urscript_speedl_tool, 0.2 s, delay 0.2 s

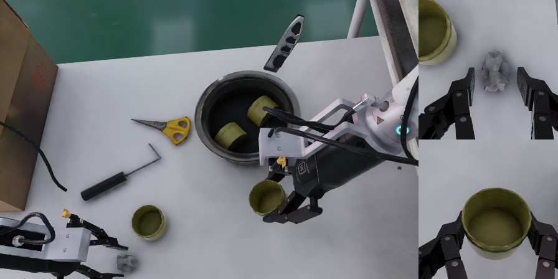R 9 607 187, -57 81 -10, 2 13 99, 61. L -278 676 103, 54 84 -2, -4 0 -100, 45. Camera 701, -14 88 46, 99 15 0

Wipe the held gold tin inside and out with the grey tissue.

speedl(in_tool([0.000, 0.000, 0.000, 0.00, 0.00, 0.00]), a=5) # right
rq_move(125) # right
speedl(in_tool([0.002, 0.000, -0.002, 0.00, 0.00, 0.00]), a=5) # left
rq_move(189) # left
